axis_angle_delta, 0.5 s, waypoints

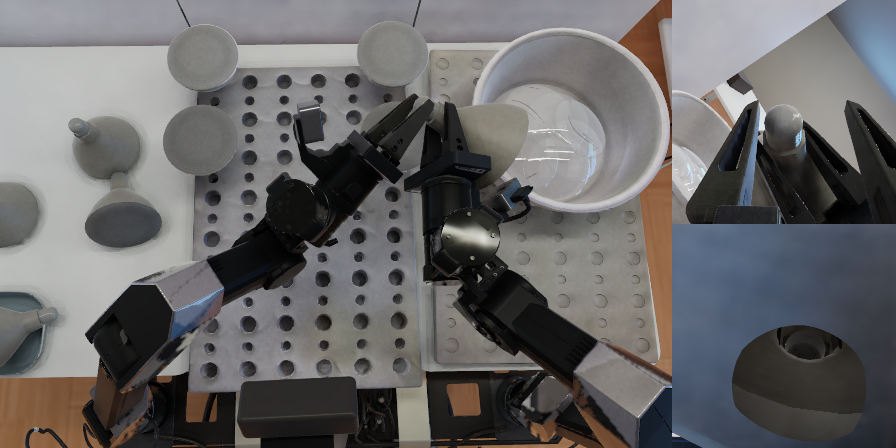R 370 -143 297, 100 -1 -5, -4 40 -92, 31. L 373 -109 318, 67 -67 31, -52 -13 84, 55. Camera 126 -9 868, 20 -1 -98, -2 -100 1

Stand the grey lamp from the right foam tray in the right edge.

right position: -0.2 0.4 0.0; rotation: -0.20 -0.11 0.97 1.6; gripper: 0.0
left position: -0.6 0.4 -0.8; rotation: 0.97 0.23 -0.03 1.3; gripper: 5.7
